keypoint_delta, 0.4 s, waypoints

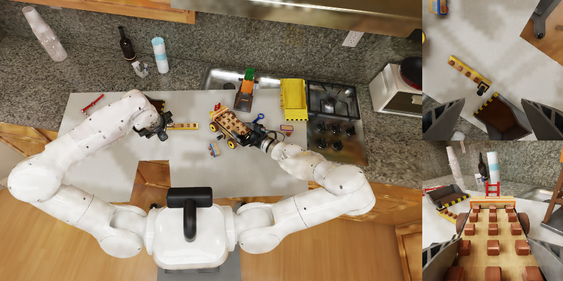R 153 964 594, -66 31 69, 75 13 65, 77. L -191 860 530, 4 94 33, -81 22 -54, 66. Camera 1085, 2 88 48, 100 -2 0

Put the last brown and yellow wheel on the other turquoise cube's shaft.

R502514495541503543483481485 L500500500498502498505499503
